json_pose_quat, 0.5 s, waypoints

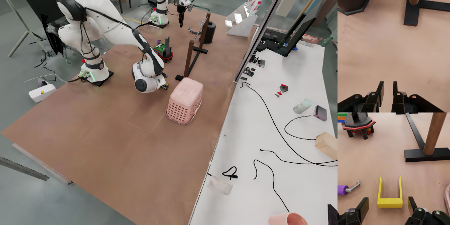R 488 -404 57, -3 77 -64, 100 3 -1, 70. L 331 279 172, 12 -1 -99, 20 -98 3, 18. Camera 861 -1149 871, -22 54 -81, 89 44 6
{"right": {"position": [0.488, -0.404, 0.057], "rotation": [0.308, -0.632, -0.648, -0.294], "gripper": 0.070}, "left": {"position": [0.331, 0.279, 0.172], "rotation": [0.011, 0.993, 0.102, 0.061], "gripper": 0.018}}

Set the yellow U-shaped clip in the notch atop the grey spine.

{"right": {"position": [0.487, -0.388, 0.020], "rotation": [0.307, -0.632, -0.648, -0.295]}, "left": {"position": [0.332, 0.279, 0.172], "rotation": [0.010, 0.993, 0.102, 0.061]}}
